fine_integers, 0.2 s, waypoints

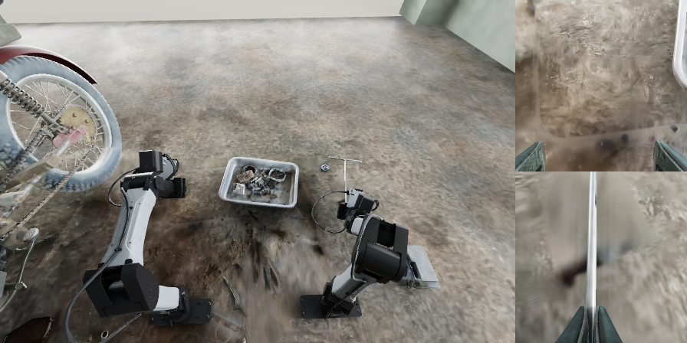R 367 -409 39, 72 -19 -67, -24 -97 1, 7. L 357 283 228, 52 -1 -86, -1 -100 1, 63. Camera -101 -7 892, 62 -2 -78, -3 -100 -1
36693,-40871,3924,27519,-3276,12279,668,35744,28253,22773,30190,-78,8438,6286

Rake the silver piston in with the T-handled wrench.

35394,-40068,1400,28172,-2878,11866,0,35765,28252,22796,30184,-80,8461,6268
